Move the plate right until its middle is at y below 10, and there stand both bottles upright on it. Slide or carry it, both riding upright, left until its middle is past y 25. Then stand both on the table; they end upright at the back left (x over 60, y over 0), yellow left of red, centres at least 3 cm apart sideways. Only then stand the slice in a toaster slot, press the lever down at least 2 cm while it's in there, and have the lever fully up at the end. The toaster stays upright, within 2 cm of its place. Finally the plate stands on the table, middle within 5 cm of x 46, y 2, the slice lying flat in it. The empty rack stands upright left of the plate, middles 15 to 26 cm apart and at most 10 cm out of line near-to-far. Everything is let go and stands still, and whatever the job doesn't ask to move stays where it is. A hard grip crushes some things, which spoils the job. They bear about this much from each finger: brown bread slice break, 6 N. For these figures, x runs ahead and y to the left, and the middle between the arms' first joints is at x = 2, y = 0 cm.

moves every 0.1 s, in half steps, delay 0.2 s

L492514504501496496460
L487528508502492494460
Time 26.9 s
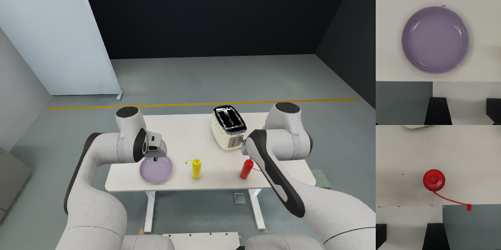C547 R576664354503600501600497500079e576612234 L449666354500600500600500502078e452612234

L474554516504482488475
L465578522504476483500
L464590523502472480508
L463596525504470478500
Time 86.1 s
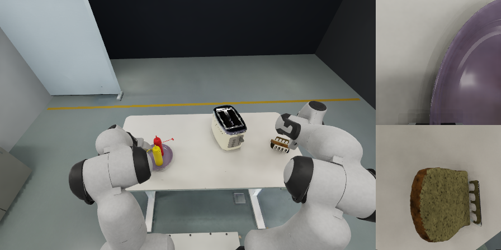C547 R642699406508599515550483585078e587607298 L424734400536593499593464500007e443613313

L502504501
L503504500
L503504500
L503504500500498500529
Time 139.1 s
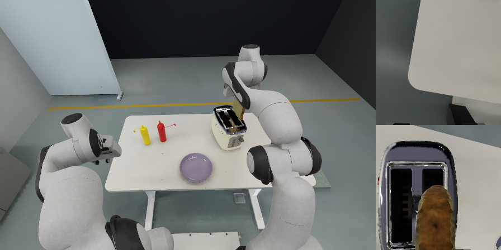C547 R570657445504600500597496525016e572623327 L396678360500600499598500518035e453604257

R483518520501500508500
R486514520501500508500
R486510520501500508500
R487508518503498510500
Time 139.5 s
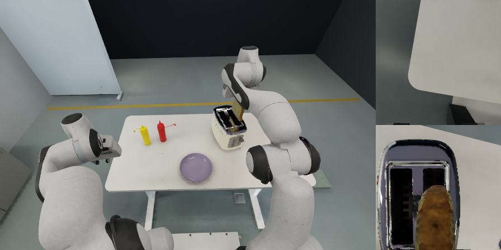C547 R569659445504600499597496524016e572624328 L396678360500600499598500518035e453604257

R489508519503498510500
R489508519503498510500
R492508519503498507500
R496506517504498505500
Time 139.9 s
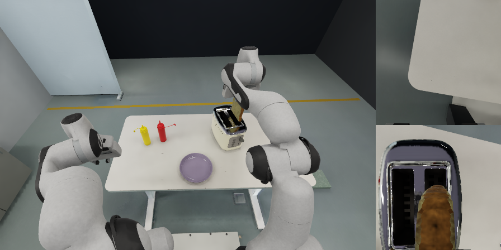C547 R568659445503600499597498524016e572624328 L396678360500600499598500518035e453604257

R500502514
R503500510
R503498502
hold
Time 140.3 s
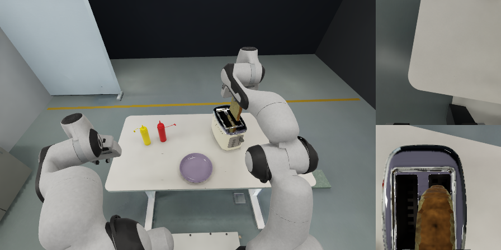C547 R567660447500600500597500524016e572626330 L396678360500600499598500518035e453604257

hold
hold
hold
hold
hold
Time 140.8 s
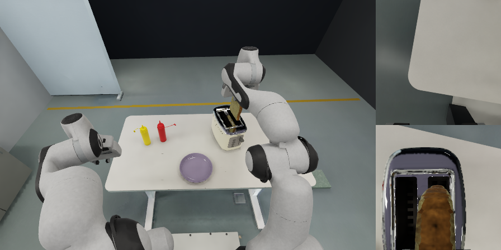C547 R567660448500600501597500524016e572626330 L396678360500600499598500518035e453604257

R501514498
R503526500
R503546500
R502562497
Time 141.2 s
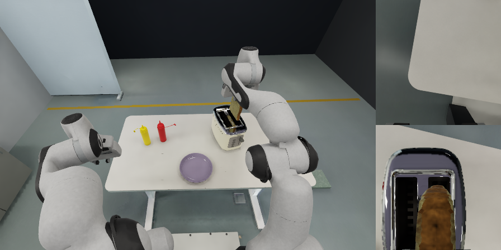C547 R567660448500600501597500525016e572626330 L396678360500600499598500518035e453604257

R502580494
R503588490
R500568486
R500560483
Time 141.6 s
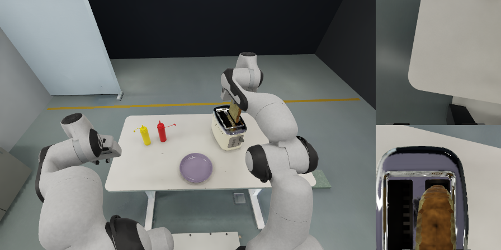C547 R568669450500600501597500525016e572626330 L396678360500600499598500518035e453604257

R500550483
R498546482
R500540480
R500530480
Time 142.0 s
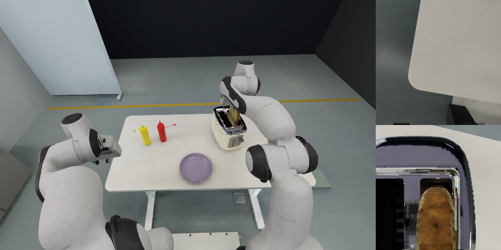C547 R568680450500600501597500525016e572626330 L396678360500600499598500518035e453604257

R500524480
R500520480
R500518480
R501518481
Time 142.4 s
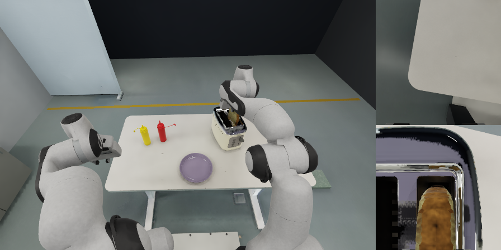C547 R568684450500600501597500525016e572626330 L396678360500600499598500518035e453604257

R500518483
R500516483
R500510483
R500506483
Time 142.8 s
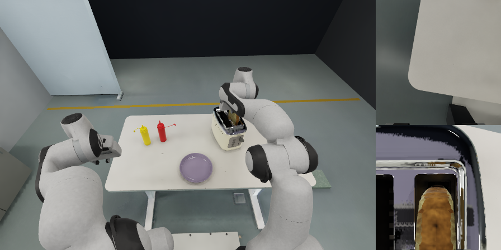C547 R568687450500600501597500525016e572626330 L396678360500600499598500518035e453604257

R500502483
R500500483
R500500483
R499500484
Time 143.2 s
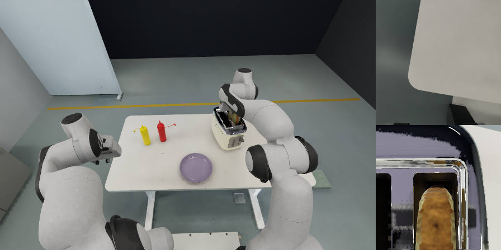C547 R568688450500600501597500525016e572626330 L396678360500600499598500518035e453604257

R499500484
R498500489
R500500493
hold
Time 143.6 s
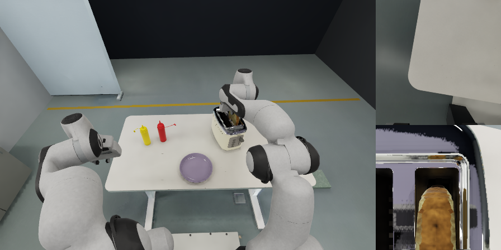C547 R568688448500600501597500525016e572625329 L396678360500600499598500518035e453604257

hold
hold
hold
hold
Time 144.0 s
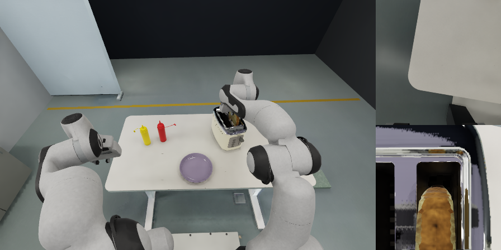C547 R568688447500600500597500525016e572624328 L396678360500600499598500518035e453604257

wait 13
R499500504500498500532
R499500504500498500532
R500500503500498500519
hold
hold
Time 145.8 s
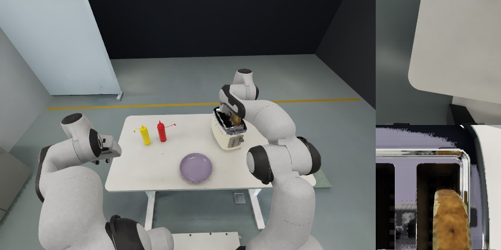C547 R568687448500600501597500525049e572624328 L396678360500600499598500518035e453604257

hold
hold
hold
hold
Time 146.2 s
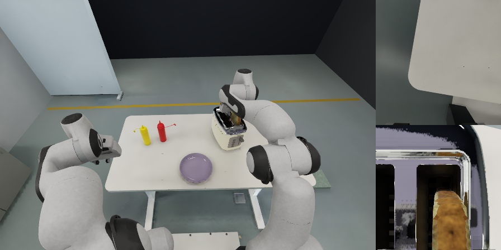C547 R568688448500600501597500526048e572623327 L396678360500600499598500518035e453604257

R503494485
R507490470
R514480443
R519470415
R521466399
R523462386
R522464380503500502500
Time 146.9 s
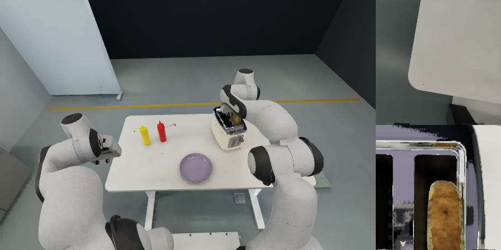C547 R570685443501600500597499526048e573620323 L396678360500600499598500518035e453604257

R522468376
R522470373509500504500
R522472370514500505500
R522472370517500504500
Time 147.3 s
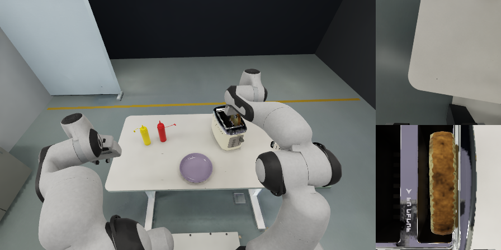C547 R572680433500600501597499526048e574613313 L396678360500600499598500518035e453604257

R512490383529500508460
R503506399538500512460
R498546420533500512469
R495578432525502510490
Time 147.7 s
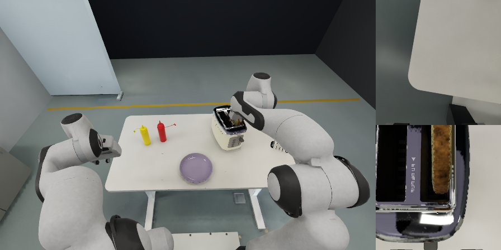C547 R575675421499599511597498526021e576606298 L396678360500600499598500518035e453604257

R495598445517502510500
R496608458511502508500
R496606465507502507500
R498604472503502507500
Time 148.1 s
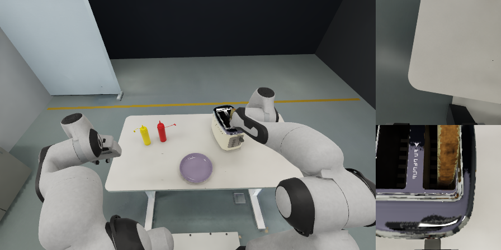C547 R575684416496597523596497526000e576604289 L396678360500600499598500518035e453604257

R498596479503502507500
R497586483501502506500
R498574486
R498552486
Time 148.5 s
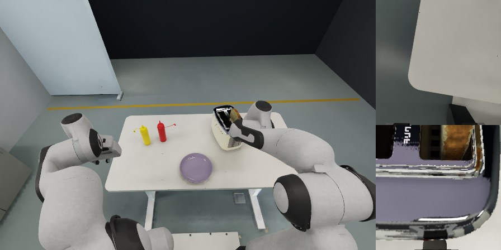C547 R575700413495597524596498527000e576605292 L396678360500600499598500518035e453604257

R496542485504504505500
R496536485504504505500
R496534482502502504500
R496536482
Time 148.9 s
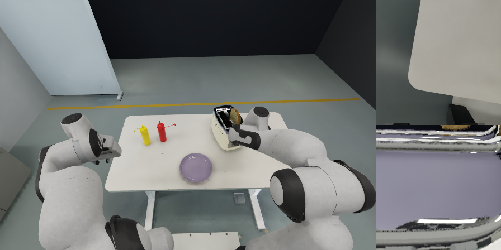C547 R575706414495597524596498526000e576606296 L396678360500600499598500518035e453604257

R496538482
R496542482
R496542482
R496542482501504506500
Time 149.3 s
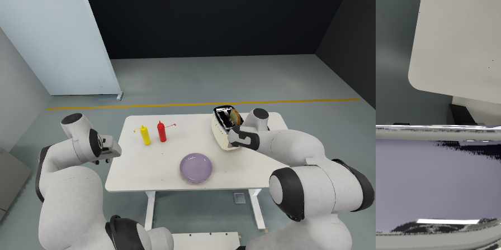C547 R575708414495597525596498527000e576606297 L396678360500600499598500518035e453604257

R496536482501504506500
R496528482
R496522482
R496520482
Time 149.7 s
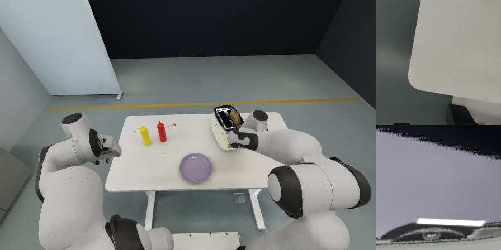C547 R575711414495597525596498526000e576606298 L396678360500600499598500518035e453604257

R496520482
R496520482
R496518482
R496514482
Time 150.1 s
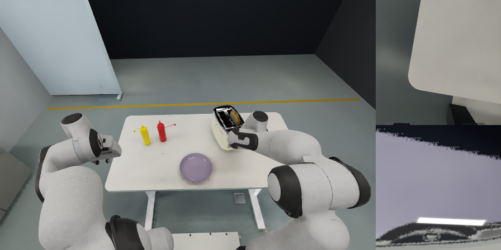C547 R575712414494596526597499526000e576607299 L396678360500600499598500518035e453604257

R498510486
R499504492
R499498494
R501496498
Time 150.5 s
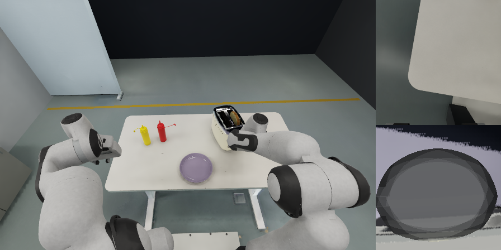C547 R575714412494596526597500525000e576607299 L396678360500600499598500518035e453604257

R501496498
R501496498
R501496498
R501496498
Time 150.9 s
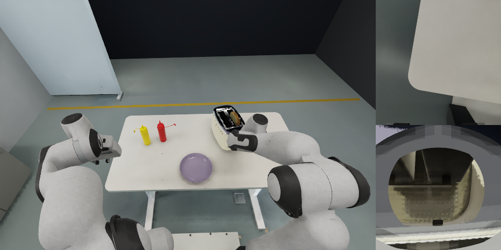C547 R575714412493596526597500525000e576607299 L396678360500600499598500518035e453604257

R501496498
R501496498
R501496498
R501496498
R501496498
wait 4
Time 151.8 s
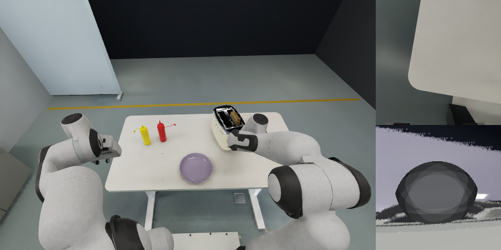C547 R575714412493596526597500525000e576606298 L396678360500600499598500518035e453604257

hold
R501484498
R501468498
R500426500
R500388503
R503356510
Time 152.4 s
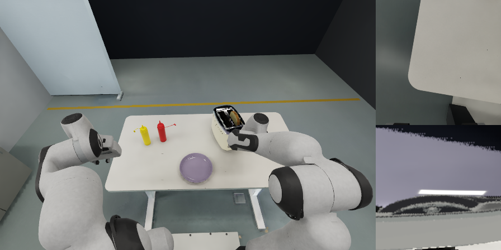C547 R575712411493596526597500525000e576606296 L396678360500600499598500518035e453604257

R504338515500500497500
R511332525
R517332534497504493500
R533352560493506493540
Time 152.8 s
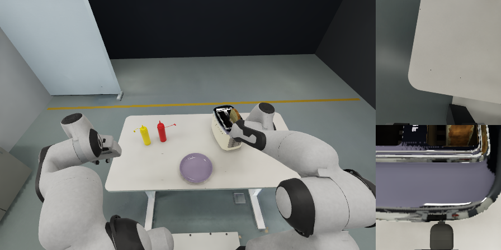C547 R575694410491597524596502527000e577604287 L396678360500600499598500518035e453604257

R547374585487506491540
R538420608483508490539
R524460628479506488517
R510492637478506486500
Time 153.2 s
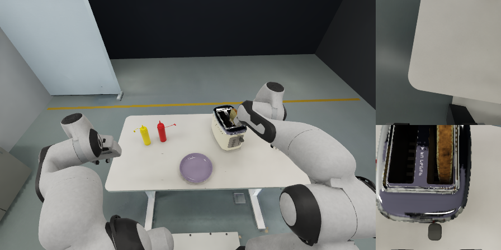C547 R579670415492598520596503528046e577604287 L396678360500600499598500518035e453604257

R487506631479506488500
R472506618482508487500
R463500599487508488500
R462492584489508487500
